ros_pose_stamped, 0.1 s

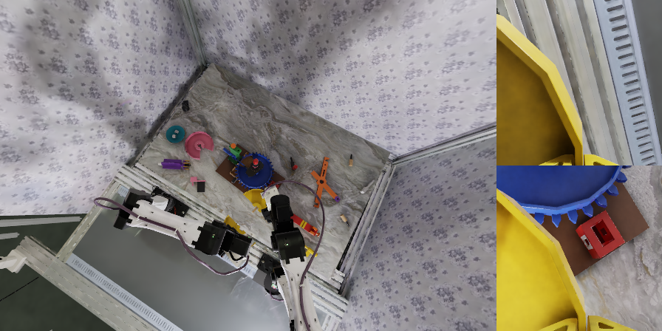R 244 -117 177, 42 28 -86, 76 -63 16, 3. L 19 -39 158, -21 -18 -96, -96 25 16, 3. Camera 168 -44 942, 20 11 -97, 50 -87 0
right_pose: {position: {x: 0.2443, y: -0.1173, z: 0.1772}, orientation: {x: -0.866, y: -0.428, z: -0.258, w: 0.034}}
right_gripper: {position: 0.0031}
left_pose: {position: {x: 0.0190, y: -0.0391, z: 0.1578}, orientation: {x: 0.613, y: -0.777, z: 0.006, w: 0.139}}
left_gripper: {position: 0.0029}

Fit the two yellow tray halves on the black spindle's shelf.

right_pose: {position: {x: 0.2653, y: -0.1166, z: 0.1940}, orientation: {x: -0.864, y: -0.402, z: -0.303, w: 0.018}}
right_gripper: {position: 0.0000}
left_pose: {position: {x: 0.0019, y: -0.0295, z: 0.1597}, orientation: {x: 0.604, y: -0.781, z: -0.030, w: 0.156}}
left_gripper: {position: 0.0000}
